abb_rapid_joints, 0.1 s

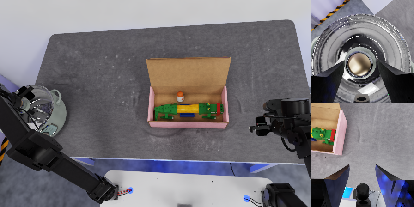R joints 6 59 58 -61 -1 0, 240 -276 191, 47 7 -88, 11 -99 -2, 50. L joints 48 117 115 -62 -2 -1, 318 678 182, 26 36 -90, 78 -63 -3, 64. Camera -13 2 944, 40 14 -91, 4 -99 -13
T_ROB_R: MoveAbsJ [6.1,59.0,58.4,-61.3,-1.4,0.4], vmax, fine, tool0;
T_ROB_R: g_MoveTo 50.1;
T_ROB_L: MoveAbsJ [48.4,117.3,114.7,-61.7,-2.1,-1.2], vmax, fine, tool0;
T_ROB_L: g_MoveTo 63.9;

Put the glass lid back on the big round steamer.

T_ROB_R: MoveAbsJ [18.9,64.4,63.9,-53.8,6.5,23.5], vmax, fine, tool0;
T_ROB_R: g_MoveTo 50.4;
T_ROB_L: MoveAbsJ [48.8,115.9,115.9,-63.8,-0.8,-1.9], vmax, fine, tool0;
T_ROB_L: g_MoveTo 65.1;
